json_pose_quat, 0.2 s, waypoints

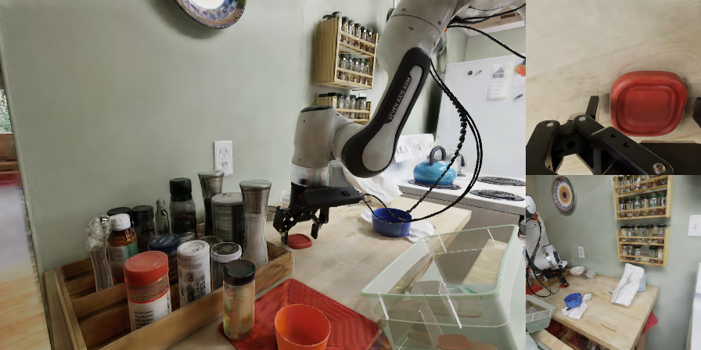R 462 283 8, 15 -5 -99, 32 95 0, 87. Camera 51 773 310, 74 -65 -19, -66 -75 1
{"arm": {"position": [0.462, 0.283, 0.008], "rotation": [0.078, 0.161, 0.984, -0.011], "gripper": 0.087}}

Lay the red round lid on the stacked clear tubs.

{"arm": {"position": [0.466, 0.283, 0.009], "rotation": [0.082, 0.161, 0.983, -0.013], "gripper": 0.088}}
